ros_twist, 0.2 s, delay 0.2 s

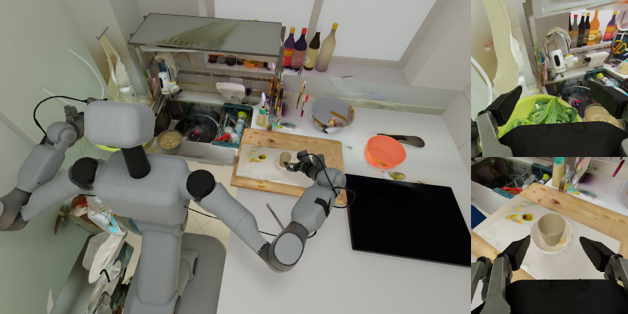R 323 -566 346, 67 37 -65, 49 -87 1, 82. L 417 324 523, 93 -26 -26, -27 -96 -1, 100. Camera -383 -387 1336, 57 8 -82, 15 -99 0

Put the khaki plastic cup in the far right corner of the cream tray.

right_twist: {linear: {x: 0.048, y: 0.029, z: -0.046}, angular: {x: 0.00, y: 0.01, z: 0.00}}
right_gripper: {position: 0.078}
left_twist: {linear: {x: 0.000, y: 0.000, z: 0.000}, angular: {x: 0.00, y: 0.00, z: 0.00}}
left_gripper: {position: 0.100}
